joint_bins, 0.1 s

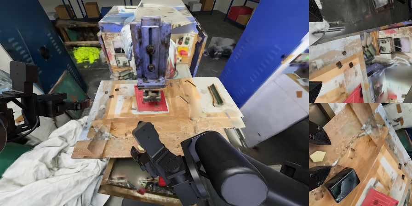R joints -22 -28 60 -131 -70 56 -56, 305 89 26, 53 47 -70, 67 -74 0, 40. L joints 2 23 20 -136 6 78 -33, 478 350 116, 78 -18 -60, -23 -97 -2, 105. Camera 151 30 482, 63 0 -78, 0 -100 0

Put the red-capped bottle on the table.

126 120 126 122 123 132 136 100 128 128 128 128 128 128 128 255
